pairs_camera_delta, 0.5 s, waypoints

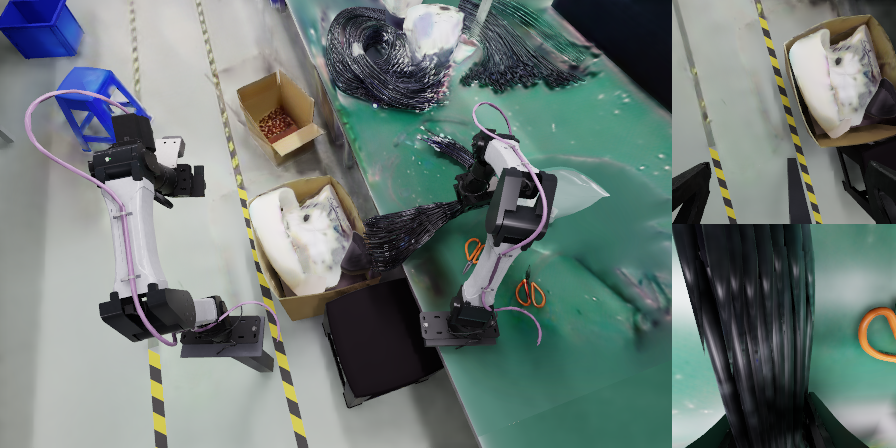R 378 -56 1051, -1 54 84, 31 80 -51, 28. L -352 -86 816, -2 3 100, 100 -4 2, 90. Camera 990, 0 -47 -88

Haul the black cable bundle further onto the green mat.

R: position x=+38 y=-47 z=+2 rotation rx=+6.0 ry=+4.1 rz=+0.6 grip=-28
